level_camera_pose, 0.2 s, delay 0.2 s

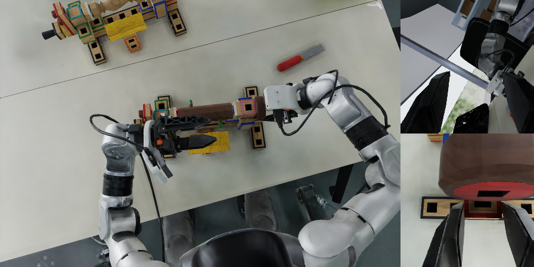R 147 763 183, -65 76 -7, -12 -1 99, 31. L 13 588 101, 97 -22 7, 23 88 -42, 49. Camera 834, 0 99 17, 100 0 0
R537691296435576493488499599031 L503647275597478507523588458049

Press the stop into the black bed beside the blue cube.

R537691296436577493488499599000 L503647275597478507523588458050
